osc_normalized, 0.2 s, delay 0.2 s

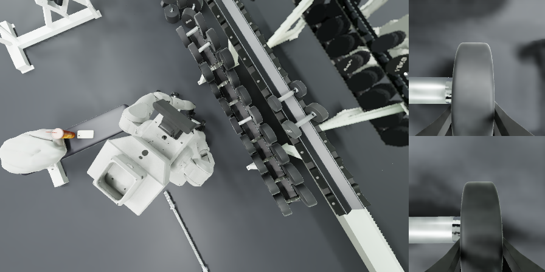R 345 2 110, 49 9 -87, 17 -98 0, 34. L 335 188 112, -36 -6 -93, -18 98 1, 34. Base. Camera 98 -154 1708, 10 4 -99, 62 -78 4

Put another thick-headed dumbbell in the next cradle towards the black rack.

[0.063, -0.006, 0.110, -0.004, -0.004, -0.003, 1.00, 0.067, -0.006, 0.108, 0.000, 0.001, -0.003, 1.00, 0.000, 0.000, 0.000]
